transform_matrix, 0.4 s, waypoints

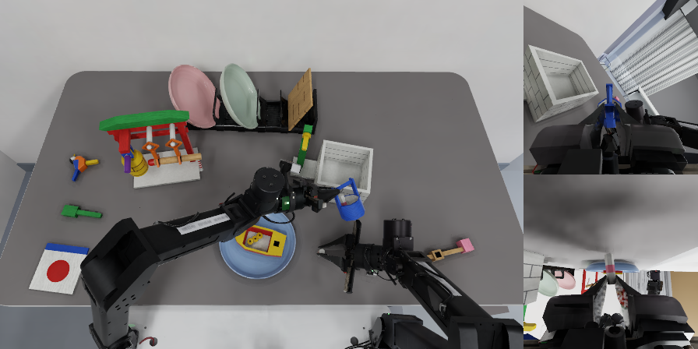R 201 -167 53, 24 83 -50, -97 26 -3, 15. L 308 -178 176, 26 -94 -22, -56 -33 76, 14. Camera -3 -9 880, 45 -1 -89, 0 -100 1
right matrix: -0.104 -0.966 0.238 0.201 -0.494 0.258 0.830 -0.167 -0.863 -0.032 -0.503 0.053; gripper: 0.015
left matrix: 0.789 -0.559 0.255 0.308 0.071 -0.330 -0.941 -0.178 0.610 0.761 -0.220 0.176; gripper: 0.014

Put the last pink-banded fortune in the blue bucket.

right matrix: -0.005 -0.962 0.275 0.172 -0.465 0.245 0.850 -0.161 -0.885 -0.124 -0.449 0.112; gripper: 0.000
left matrix: 0.789 -0.560 0.255 0.308 0.068 -0.333 -0.941 -0.178 0.611 0.759 -0.224 0.176; gripper: 0.000
